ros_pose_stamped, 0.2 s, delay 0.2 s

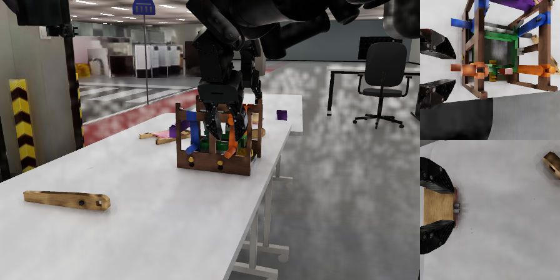R 411 -498 71, 4 -38 -92, 100 8 0, 46. L 353 81 117, -2 -48 -87, -100 3 0, 35. Camera 174 842 318, 27 -92 -27, -96 -28 0
right_pose: {position: {x: 0.4105, y: -0.4984, z: 0.0711}, orientation: {x: 0.665, y: 0.721, z: -0.130, w: 0.145}}
right_gripper: {position: 0.0457}
left_pose: {position: {x: 0.3528, y: 0.0813, z: 0.1173}, orientation: {x: 0.673, y: -0.696, z: 0.174, w: 0.180}}
left_gripper: {position: 0.0355}

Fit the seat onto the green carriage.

right_pose: {position: {x: 0.4121, y: -0.5014, z: 0.0668}, orientation: {x: 0.675, y: 0.712, z: -0.132, w: 0.143}}
right_gripper: {position: 0.0461}
left_pose: {position: {x: 0.3527, y: 0.0813, z: 0.1172}, orientation: {x: 0.673, y: -0.696, z: 0.173, w: 0.180}}
left_gripper: {position: 0.0357}
